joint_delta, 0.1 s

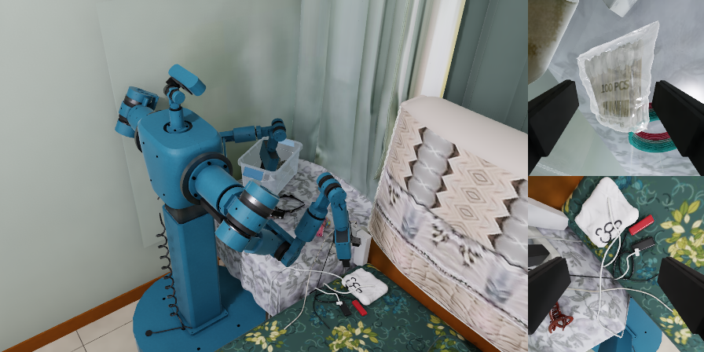R joints 134 -108 92 115 -29 -142 -153, 385 -418 169, 25 -1 -97, -66 -73 -16, 72. L joints 29 101 -54 -38 -19 107 -10, 560 308 44, -10 21 -97, -35 -92 -16, 61. Camera -543 -1209 1314, 48 67 -56, 81 -59 0

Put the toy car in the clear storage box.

L499500499501502500497499
